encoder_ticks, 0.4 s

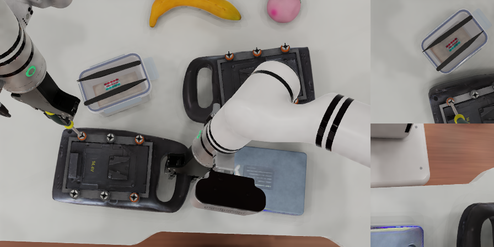R joints 63 117 -137 -56 -105 -60 56, 258 65 43, -13 35 -93, 9 93 34, 34. L joints -56 -72 117 88 98 104 146, 315 233 229, -6 4 -100, -30 -95 -2, 19. Camera 139 9 800, 27 7 -96, 2 -100 -7
2761,3377,487,1416,857,1360,2683,34,1406,1224,3374,3054,3165,3227,3705,19

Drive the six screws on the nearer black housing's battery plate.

2761,3377,487,1416,857,1361,2683,0,1415,1217,3381,3056,3174,3218,3708,0
